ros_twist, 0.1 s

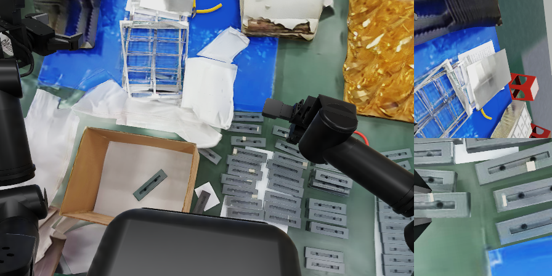R 399 -242 42, -2 1 -100, 98 -18 -2, 28. L 565 422 231, 74 -32 -59, -39 -92 0, 107. Camera 166 -3 876, 22 3 -98, 13 -99 0

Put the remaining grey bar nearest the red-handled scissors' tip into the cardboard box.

right_twist: {linear: {x: -0.069, y: 0.117, z: 0.208}, angular: {x: 0.03, y: 0.11, z: 0.36}}
right_gripper: {position: 0.014}
left_twist: {linear: {x: 0.000, y: 0.000, z: 0.000}, angular: {x: 0.00, y: 0.00, z: 0.00}}
left_gripper: {position: 0.107}
